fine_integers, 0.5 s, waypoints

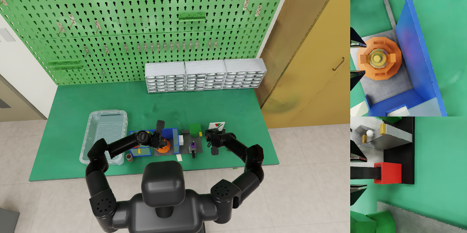R 573 -340 79, 63 -1 -78, 2 100 0, 34. L 478 27 141, 31 -10 -94, -30 -95 0, 34. Camera -109 -39 1425, 53 -3 -85, -8 -100 -1
57253,-34036,7868,167,24639,-121,3354,47761,2720,14124,30129,-4701,5072,3353

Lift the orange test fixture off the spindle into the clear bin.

57250,-34030,7851,153,24645,-118,3373,47594,2763,10927,30267,-4165,4949,3378
